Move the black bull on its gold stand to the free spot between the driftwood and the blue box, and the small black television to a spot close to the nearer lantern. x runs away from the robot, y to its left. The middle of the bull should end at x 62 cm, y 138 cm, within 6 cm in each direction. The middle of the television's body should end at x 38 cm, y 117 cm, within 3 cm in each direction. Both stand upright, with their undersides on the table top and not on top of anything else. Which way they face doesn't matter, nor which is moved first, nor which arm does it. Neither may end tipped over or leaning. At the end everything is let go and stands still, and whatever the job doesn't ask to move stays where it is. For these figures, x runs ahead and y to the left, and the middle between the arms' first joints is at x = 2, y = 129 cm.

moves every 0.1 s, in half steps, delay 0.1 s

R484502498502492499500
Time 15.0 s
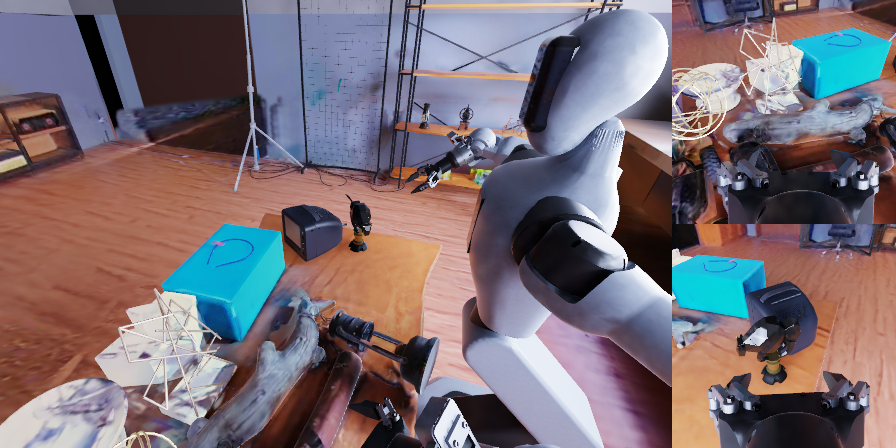C531 R567628522419558496494499600090e699598476 L497628311438559551564500577090e634595271

R470504496504484500500
R438512488507466497500e462446596
R413516487510454493500e435432632
R396522483512446488500
R393524487514446487500
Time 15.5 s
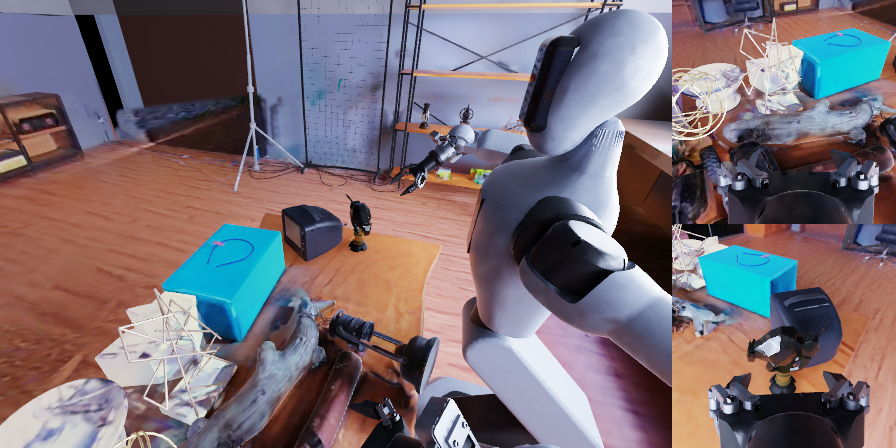C531 R552629519424561478467492594090e688589495 L497628311438559551564500577090e634595271

R400520488516446486500
R415516492518448486500
R437510497519448485500
R453508499519446485500
R462502504518448487500
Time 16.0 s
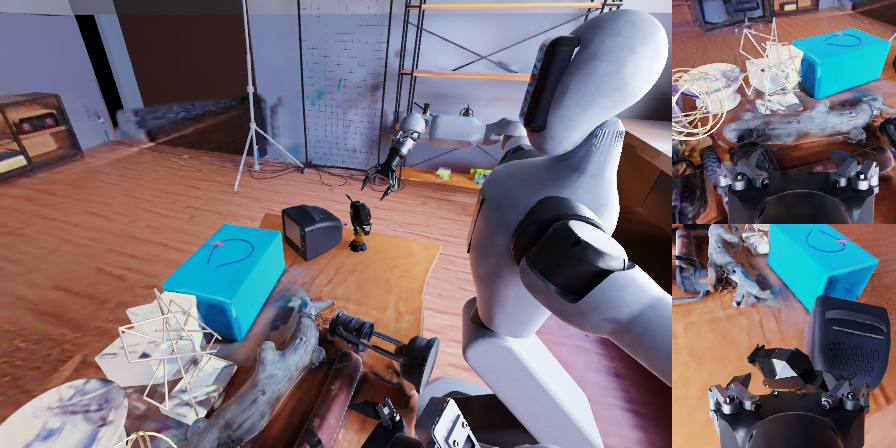C531 R532633514450575456424487564090e654577522 L497628311438559551564500577090e634595271

R469500503518448487500
R476498504521448488500
R477496504521448488500
R480492505521446488500
R490494511525446487500e381350466
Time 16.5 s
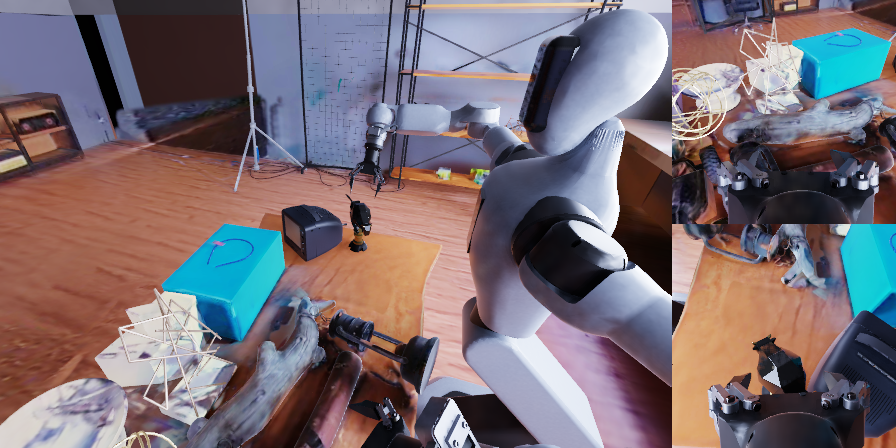C531 R525634513482586453402489517090e625565528 L497628311438559551564500577090e634595271

R497494517525450487500e390366451
R498496516521454488500
R499500512516468491500
R499498507510478493500e453458468
R501498506505490496500e476476480
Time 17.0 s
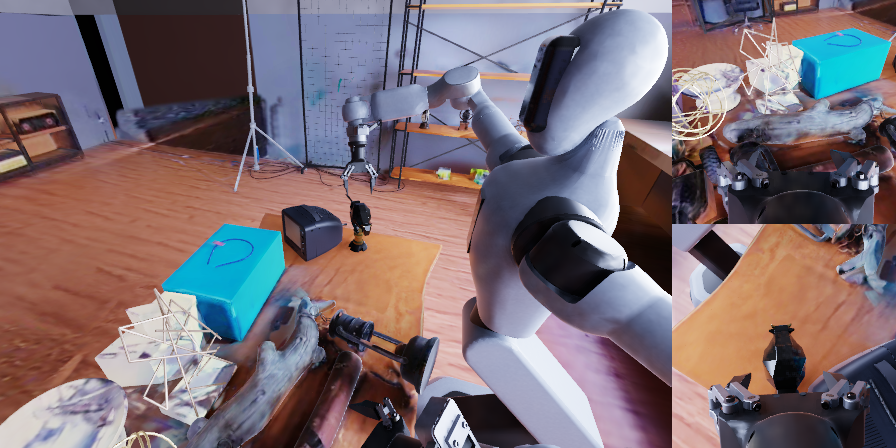C531 R524633514507594465403498476090e602540519 L497628311438559551564500577090e634595271

R500498504
hold
hold
hold
R500516496
R502534490501502502500
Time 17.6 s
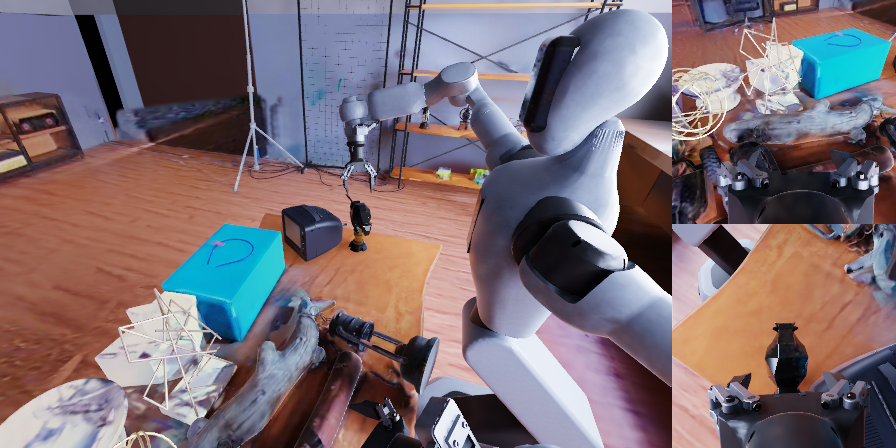C531 R523633514509594467404500473090e598537517 L497628311438559551564500577090e634595271

R509564481500504500500
R514584472e487508501
R516578471e481506497
R514560478
R506544484
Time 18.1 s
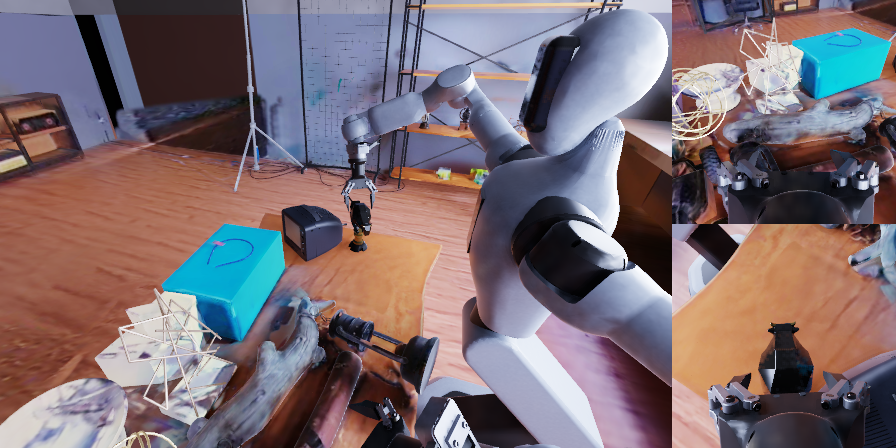C531 R525648509507594467403499475090e597539517 L497628311438559551564500577090e634595271

R507538486
R503520492499500498460
R503508497499500498460
R500502500500500500460
R500502500500500500460
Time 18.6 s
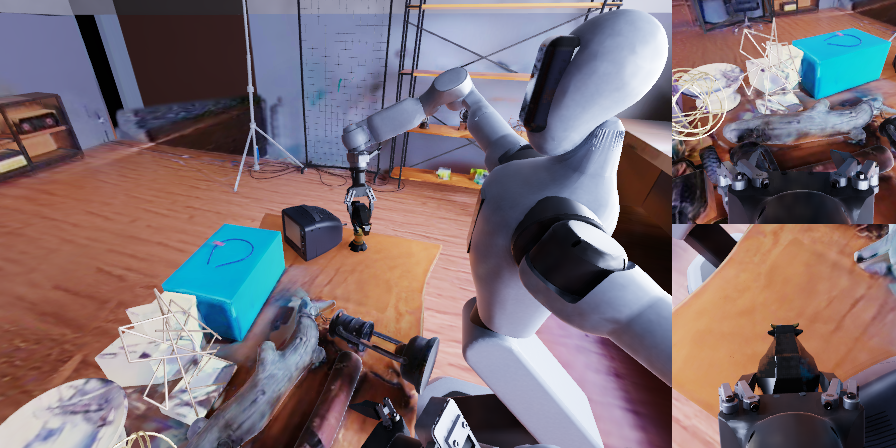C531 R525654507508594467403500475074e596540518 L497628311438559551564500577090e634595271

R500500500500500500460
R500500500500500500460
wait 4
R500486500
R499470498
R482458464504518498490
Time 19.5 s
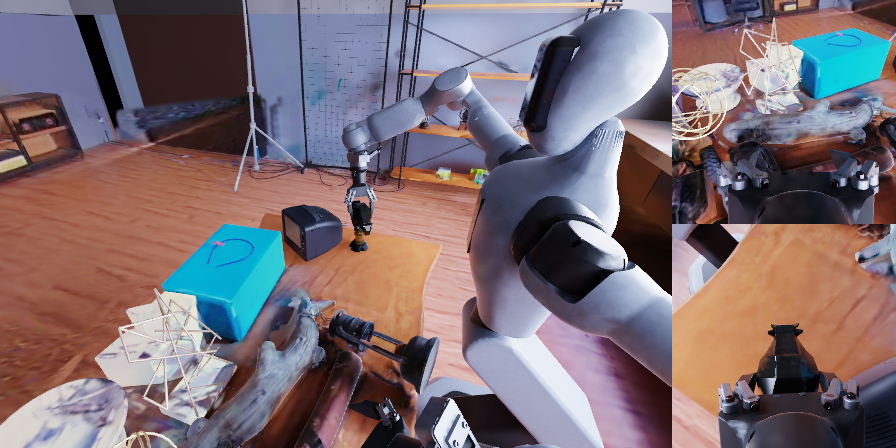C531 R526653507509594467403501475075e595539517 L497628311438559551564500577090e634595271

R463454431505534498490
R448460403503526497490
R438468401504520498490e450462457
R427472401503514501490
R427472406503508501490
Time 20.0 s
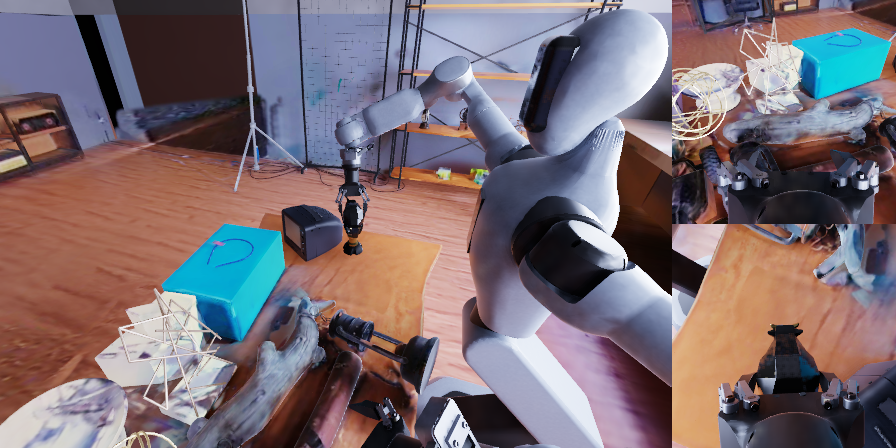C531 R515645489505595469400504498075e590532510 L497628311438559551564500577090e634595271

R421470406503506501490
R421470406
R420470409501502502490
R420470409
R419470407501502502490
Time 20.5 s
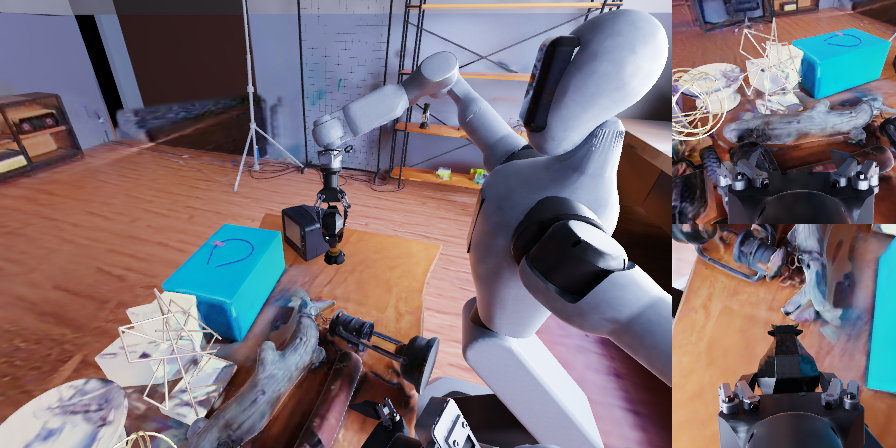C531 R497638466504596471400505503075e574529497 L497628311438559551564500577090e634595271

R417472408501504502490
R417476408499504503490
R417478408498506505490e443528451
R418484405498508505490e444536453
R419488403497508503490
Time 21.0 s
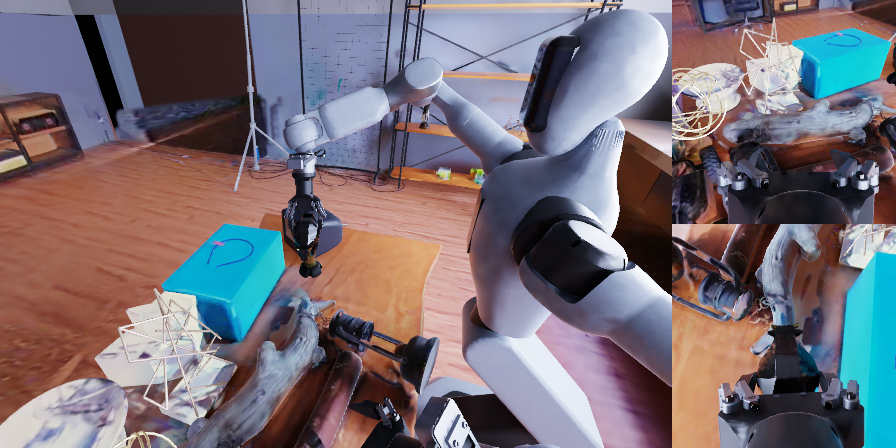C531 R477634443501596471400503508075e558532483 L497628311438559551564500577090e634595271

R421500402495510504490
R420510404494512505490
R427524416494514505490e455564463
R434534422492516506490e461568472
R456532445494510505490
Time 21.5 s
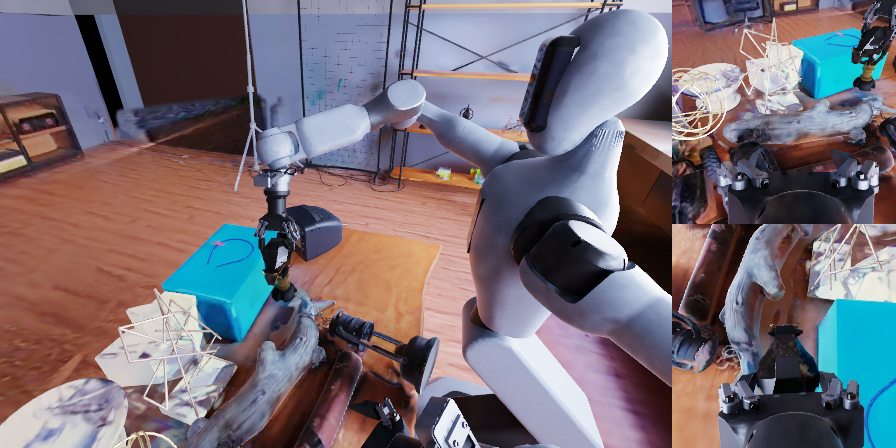C531 R459638420495595469402501518075e545544470 L497628311438559551564500577090e634595271

R476526467497504503490
R486510489
R494498496e499512507
R496492495e501506506
R498492495
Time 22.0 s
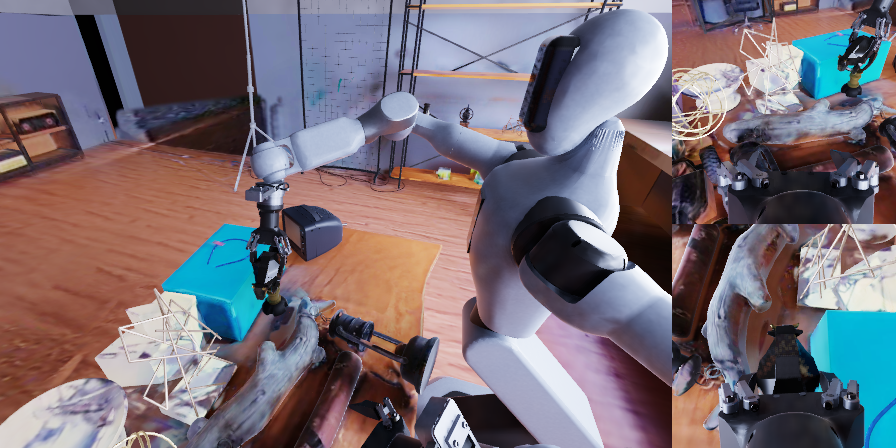C531 R455644415492595468402499522075e542550467 L497628311438559551564500577090e634595271

R498494496
R498494496
R498494496
R498494496
R499496498
R499496498
R497496499
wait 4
R502516499
R502534499
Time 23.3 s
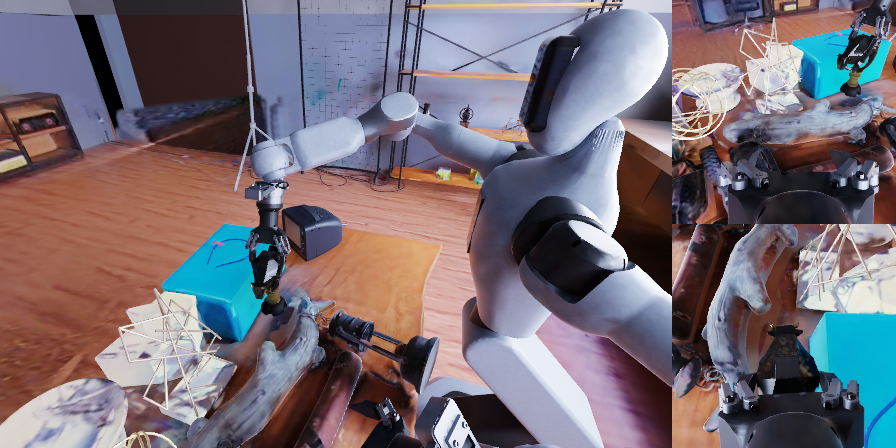C531 R455643415492594467402499522075e542551468 L497628311438559551564500577090e634595271

R504546498
R503550501
R502538504e495534513
R502528504e498532514
R501512497
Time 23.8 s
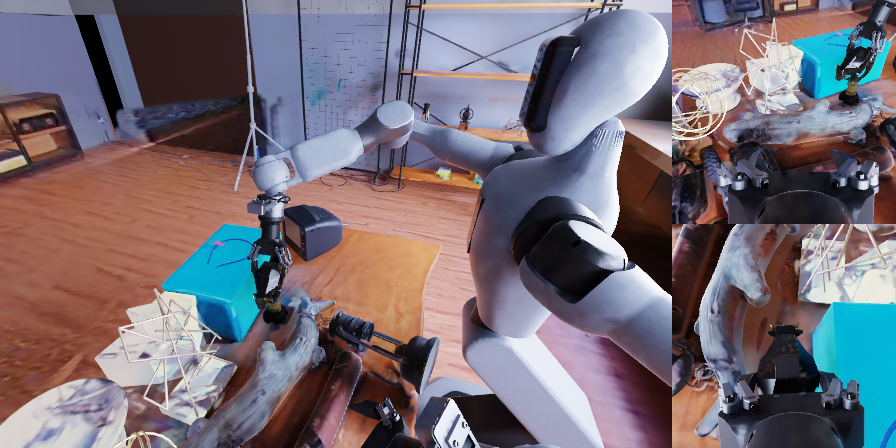C531 R455653415492594468402499521075e540556469 L497628311438559551564500577090e634595271

R501508497
R501506502500500500516
R499504503500500500516
R499502503500500500514
R502506504500500500505
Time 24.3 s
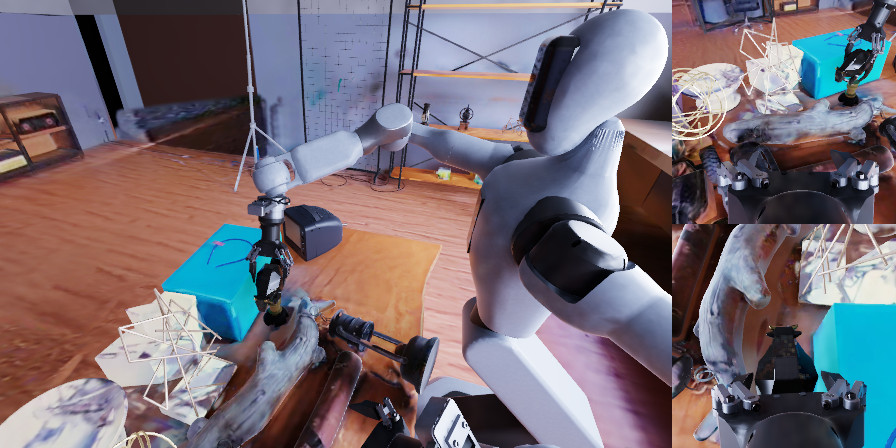C531 R455653414492594466402499522087e540558470 L497628311438559551564500577090e634595271

R503506501
R503506503
R503508501
R503508501
R503508501
R503508501
R503508501
R503506501
R503504501
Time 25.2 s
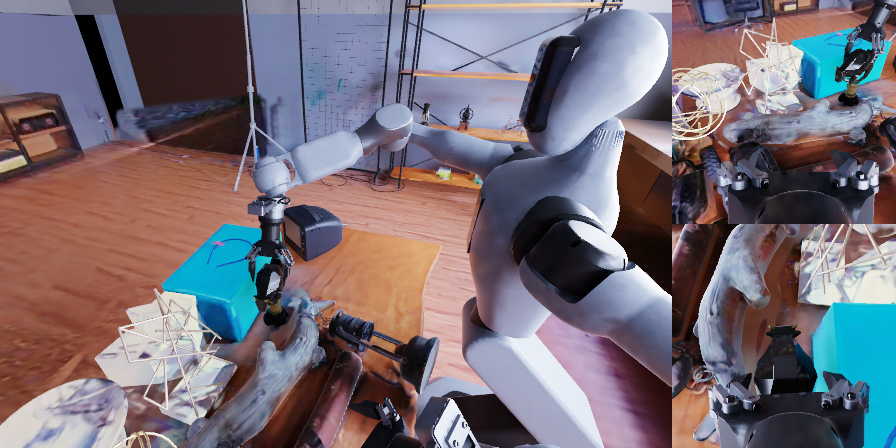C531 R455653414492594466402499522089e540558471 L497628311438559551564500577090e634595271

R501504502
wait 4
R503486507
R505470511
R501444532503504501500
R502428549501506502500
R498442580502512505500
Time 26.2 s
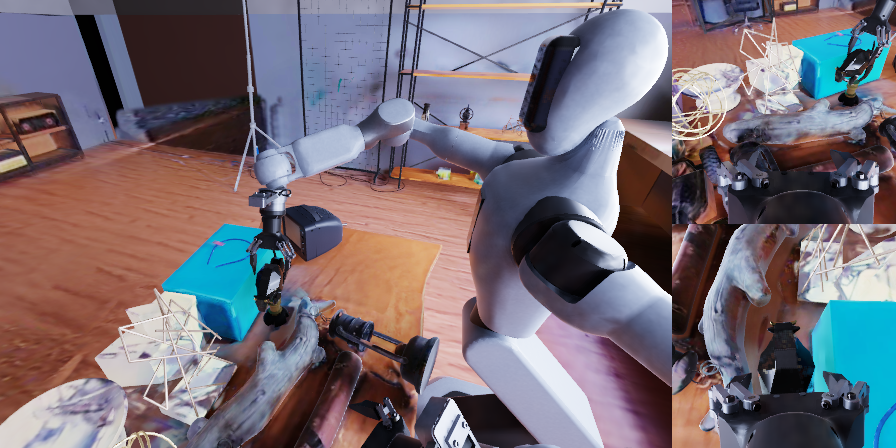C531 R456647418492594467403499523089e543555474 L497628311438559551564500577090e634595271

R498466602503520507500
R500486616504524509500e547488580
R500494618504524509500e550492576
R500494616504524509500
R498494617505524511500
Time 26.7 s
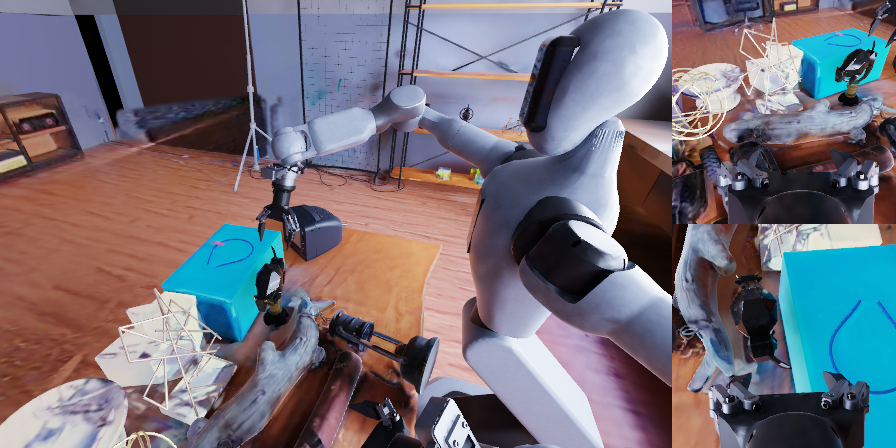C531 R454641446479594473409491540089e553550490 L497628311438559551564500577090e634595271

R497494620505526511500
R499496621504526509500
R499494619504524509500
R498494622504526509500e538486531
R496494622505526511500e536484526
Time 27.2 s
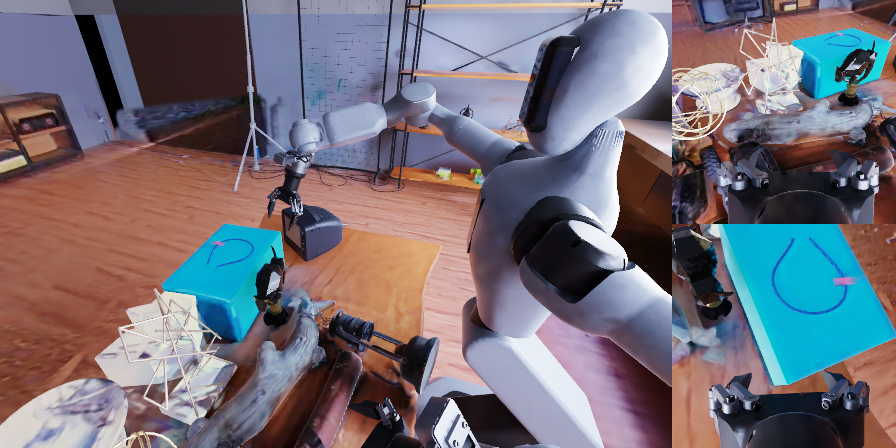C531 R453640477465592483421481559089e564549503 L497628311438559551564500577090e634595271

R497494624507526510500
R499496625504526509500
R497494624505526511500
R496498627505526511500
R498500623504526509500e515502513
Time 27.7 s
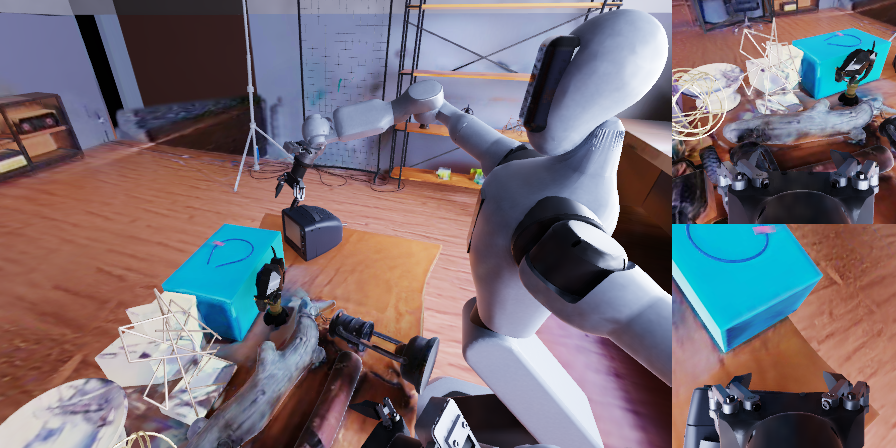C531 R451639508454589497439471573089e572549509 L497628311438559551564500577090e634595271

R497498626504528509500e510502508
R497494631505528511500
R496494629505526511500
R500500627504526509500
R496496618504526509500
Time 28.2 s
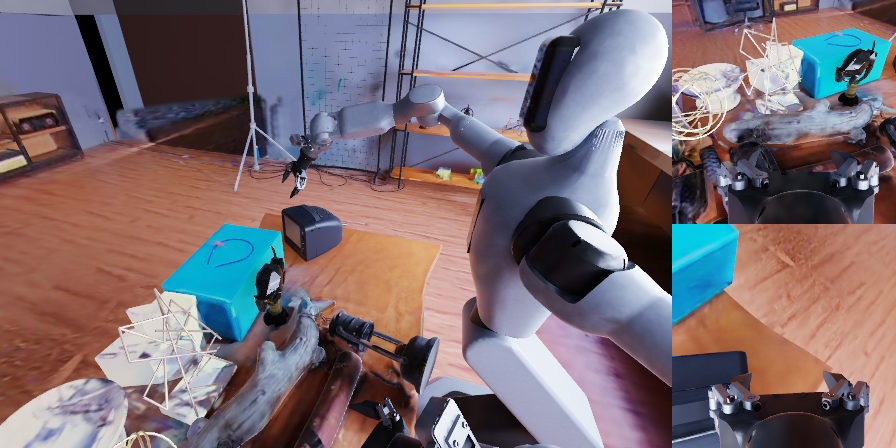C531 R450639539448584512460463584089e574552512 L497628311438559551564500577090e634595271

R497496615504524509500
R497496582503516507500
R496496554502512505500
R495496522500506504500e492496493
R498498505e495492494
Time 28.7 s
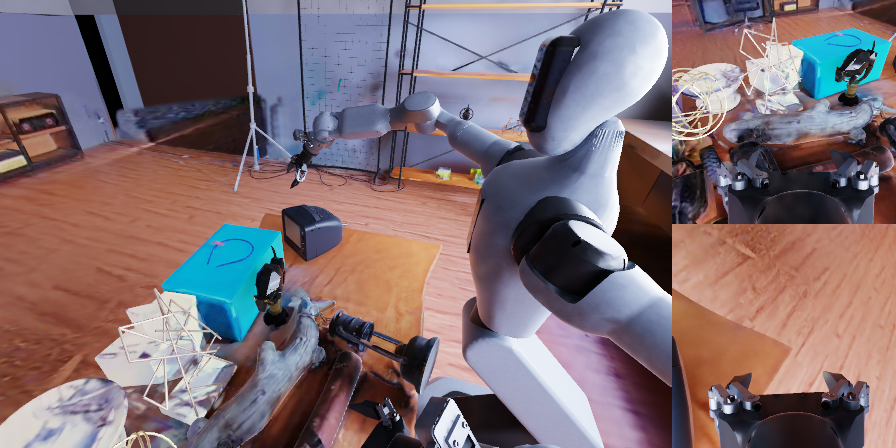C531 R450639560445581522475459588089e572557512 L497628311438559551564500577090e634595271

R502496504
R500496500
hold
hold
R498496501
R498496501
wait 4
R500516500
R500534500
R504580498
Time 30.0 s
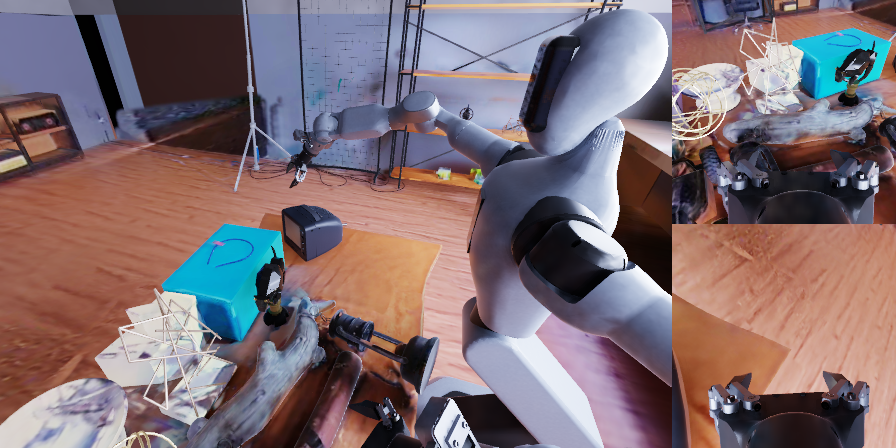C531 R449640561445580523476458588089e572558512 L497628311438559551564500577090e634595271

R505608496
R507632492
R506634493
R507620492
R509606491
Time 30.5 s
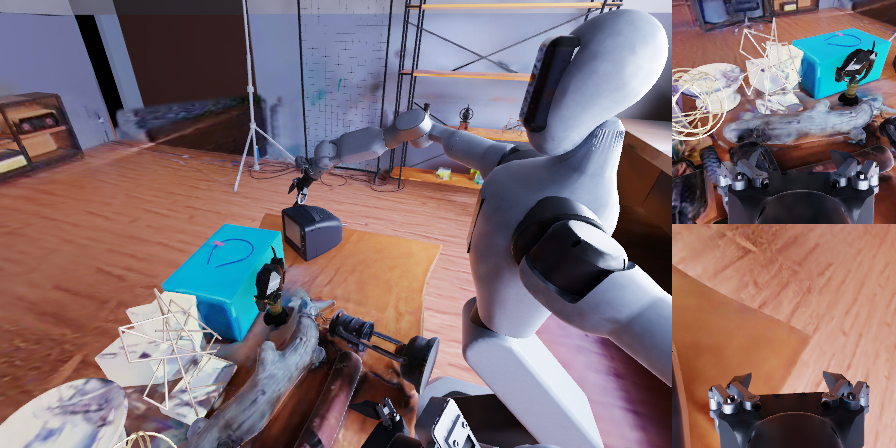C531 R450670560445580523476459588089e568571512 L497628311438559551564500577090e634595271

R510564482
R515538474
R517512468
R518504466
R524500450497496499500
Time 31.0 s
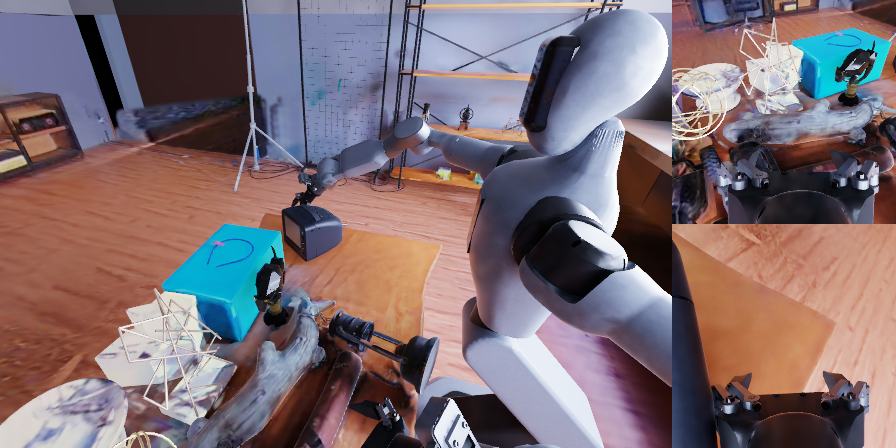C531 R453679556445580524476458588089e570575513 L497628311438559551564500577090e634595271

R529504428497492499500
R532508411497492499500
R537508407497492497500
R540508403495490498500
R539506406497490497500
